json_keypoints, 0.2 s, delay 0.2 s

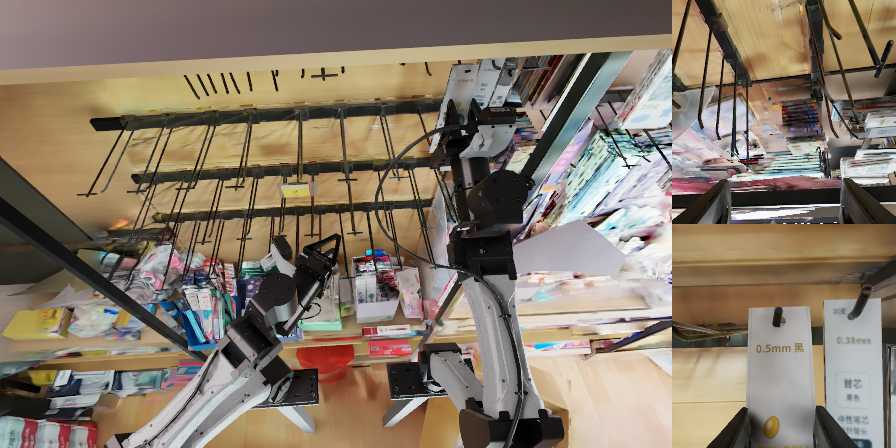R 310 -193 1047, 91 1 40, 1 -100 0, 33. L 201 31 811, 83 -56 -8, -1 -15 99, 54. Camera -159 31 1420, 56 -1 -83, -6 -100 -2
{"right": {"points": [200.4, -193.4, 998.9, 309.9, -166.4, 1047.5, 310.3, -219.1, 1047.4]}, "left": {"points": [101.6, 97.7, 820.2, 200.5, 25.2, 847.3, 200.9, 36.2, 774.3]}}

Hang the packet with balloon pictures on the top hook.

{"right": {"points": [205.8, -192.1, 995.1, 316.3, -167.6, 1041.7, 316.6, -215.5, 1041.6]}, "left": {"points": [101.7, 97.8, 820.4, 200.5, 25.1, 847.7, 201.0, 36.2, 774.2]}}
